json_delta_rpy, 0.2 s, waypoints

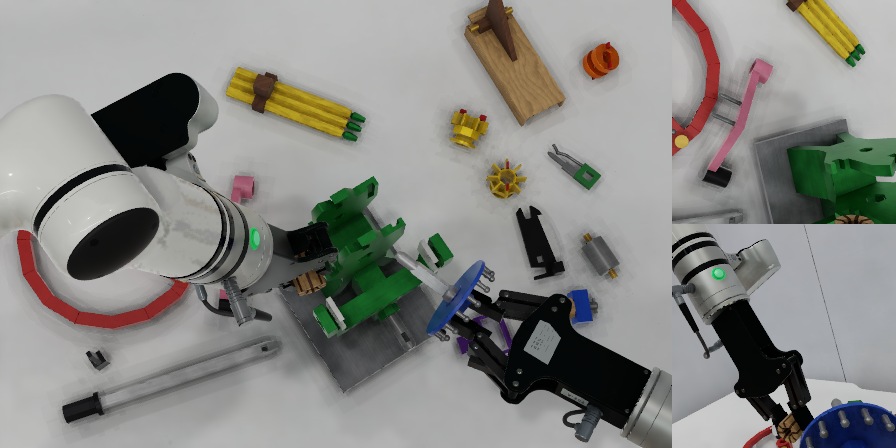R 295 -56 165, 59 79 -16, 76 -61 -24, 17. L 347 71 153, 7 -32 -95, 25 -91 32, 23. Camera 165 64 935, 27 -3 -96, -11 -99 0

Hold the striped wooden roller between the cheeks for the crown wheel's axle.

{"right": {"position": {"x": -6.7, "y": 20.3, "z": -34.0}, "rotation": {"roll": 7.0, "pitch": 13.3, "yaw": -9.8}, "grip": 0.00}, "left": {"position": {"x": 30.4, "y": -31.6, "z": 24.2}, "rotation": {"roll": -0.5, "pitch": -1.2, "yaw": 8.5}, "grip": 0.00}}
